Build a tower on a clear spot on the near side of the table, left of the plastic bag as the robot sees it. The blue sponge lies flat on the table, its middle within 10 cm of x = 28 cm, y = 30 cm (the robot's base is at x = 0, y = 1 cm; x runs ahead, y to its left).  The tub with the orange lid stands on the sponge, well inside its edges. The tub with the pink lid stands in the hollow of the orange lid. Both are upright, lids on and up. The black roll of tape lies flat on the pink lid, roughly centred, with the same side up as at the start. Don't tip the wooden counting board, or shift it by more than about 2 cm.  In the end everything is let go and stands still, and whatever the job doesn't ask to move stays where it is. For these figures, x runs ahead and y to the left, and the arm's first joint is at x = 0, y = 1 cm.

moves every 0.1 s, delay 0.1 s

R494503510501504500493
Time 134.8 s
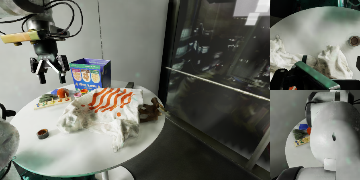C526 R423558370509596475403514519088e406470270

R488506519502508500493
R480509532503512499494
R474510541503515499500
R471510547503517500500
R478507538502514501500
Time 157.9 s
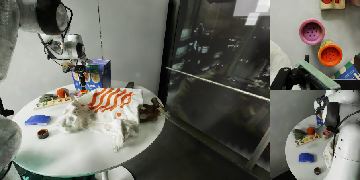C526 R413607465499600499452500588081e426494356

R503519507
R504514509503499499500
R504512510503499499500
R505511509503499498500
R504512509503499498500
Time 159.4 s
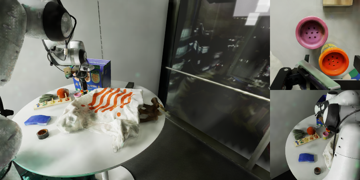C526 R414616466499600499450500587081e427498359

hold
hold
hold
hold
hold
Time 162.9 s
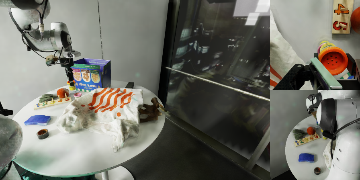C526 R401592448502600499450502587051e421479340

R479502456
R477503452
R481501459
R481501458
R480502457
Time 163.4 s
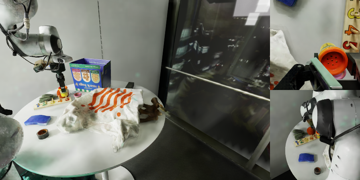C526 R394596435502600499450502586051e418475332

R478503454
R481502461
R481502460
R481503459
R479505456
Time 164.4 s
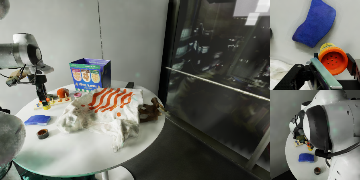C526 R379604409501600499450502586051e413469320

R488501474
R491501479
R493501484
R494501487
R495500489
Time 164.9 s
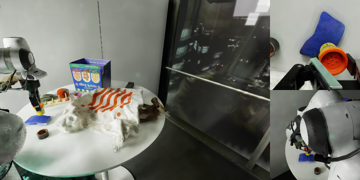C526 R375607402501600499450502586051e412469317

R494500489
R494500490
R494500490
R495498492
R496497494
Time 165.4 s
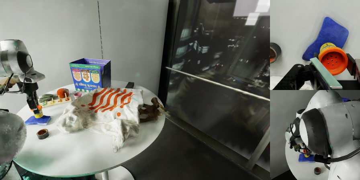C526 R374609399501600499450502587051e411469317

R497495496
R498495497
R498495497
R498495497
R498495497
R499496498
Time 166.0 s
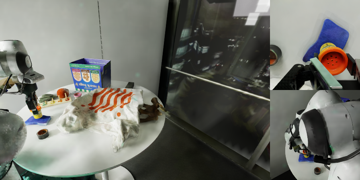C526 R373609398501600499451501587051e411468316

R500497499
hold
hold
hold
hold
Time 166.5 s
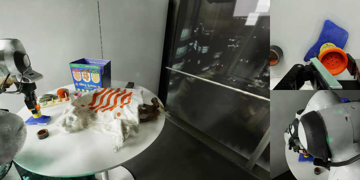C526 R373608398500600500451500587051e411468314

hold
R500505502
R500508503
R500508503
R501511503
R501513504
R501512504
R502513504
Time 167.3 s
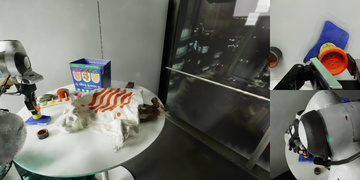C526 R373609398500600500451500587051e411468315

R503513505
R503512505
R504512505
R504510505
R504508505
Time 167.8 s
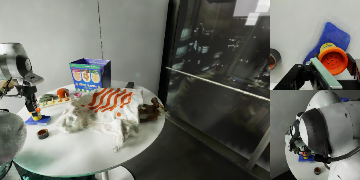C526 R372612397499600500450500587051e411469317

R504506505500501499530
R504505505500501499530
R503505504500501499530
R501504503500501500521
R499502503500501500512
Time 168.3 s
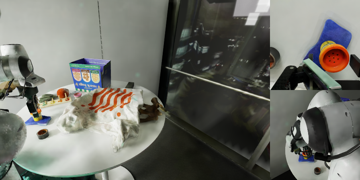C526 R374613398500600500450500587074e411469319

R498501502
R498499502
R499499501
hold
hold
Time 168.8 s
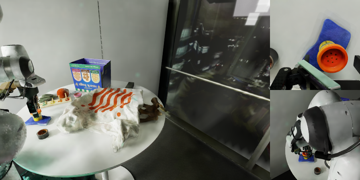C526 R373614399500600500451500587081e411469319

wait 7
R500491500
R500483500
R504465506
R508449510
R515449520
R522455527
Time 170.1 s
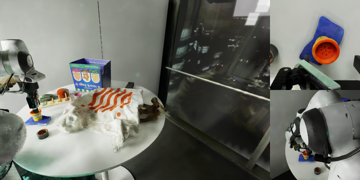C526 R374606402500600501452500588081e411469317

R525467531
R526483534498498501500
R526494536497498501500
R525502539497497501500
R517506530497497501500
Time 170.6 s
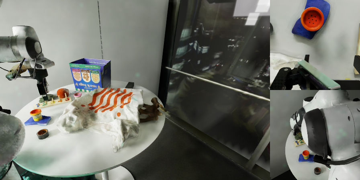C526 R383596414501600502453498588081e413468315

R517508531497497501500
R518508533497496501500
R521507539498496500500
R517506531498497500500
R517507533498497500500
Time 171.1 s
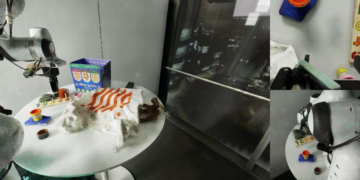C526 R391598426500600502453498588081e416471325

R518508534498497500500
R521508539498496500500
R517506531498496501500
R517507531498497501500
R515507529498497501500
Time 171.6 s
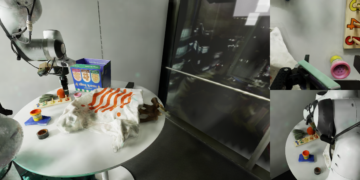C526 R399601438500600502453498588081e419476335

R514506528498497500500
R513506526498496500500
R511505522498496500500
R509505518498496500500
R507505515498497500500
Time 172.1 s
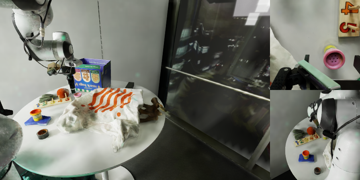C526 R404603447500600501453499588081e422480342

R506504512498497500500
R505504510498497500500
R505503509499496500500
R505503509499496500500
R504502508499496500500
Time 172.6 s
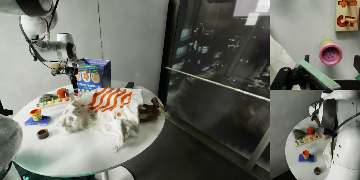C526 R406605451500600501453499588081e423483345

R503501506499497500500
R502500504499497500500
R502499502499497500500
R501499501498497500500
R501499501498497500500
